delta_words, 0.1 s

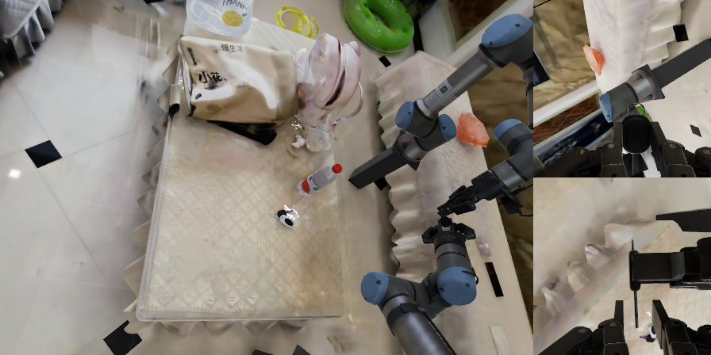R 848 622 288, -28 91 -30, -62 -42 -66, 26. L 865 635 254, 62 42 66, -57 82 1, 25. Camera 945, 35 84 41, 92 -38 0

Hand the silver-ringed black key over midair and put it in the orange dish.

R right 0 tipaway 0 close 1 L up 2 tipaway 0 close 25
